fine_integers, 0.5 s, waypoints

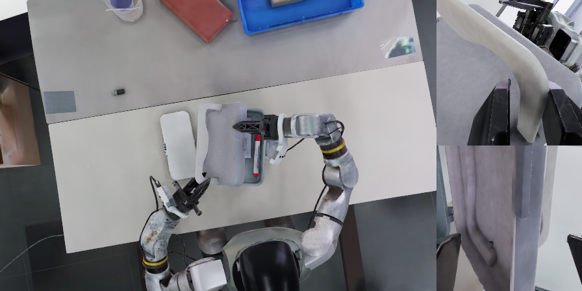R 332 -27 254, 22 88 -42, 11 40 91, 65. L 228 92 239, 55 -80 23, -74 -33 59, 16. Camera 259 50 1327, 4 -1 -100, -22 -97 0
33232,-2738,25415,3163,25236,16181,6482,22752,9232,23887,14327,-2313,12632,1571

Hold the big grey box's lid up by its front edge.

33303,-2379,25291,3139,25258,16134,6468,22691,9119,23862,14235,-2401,12569,846
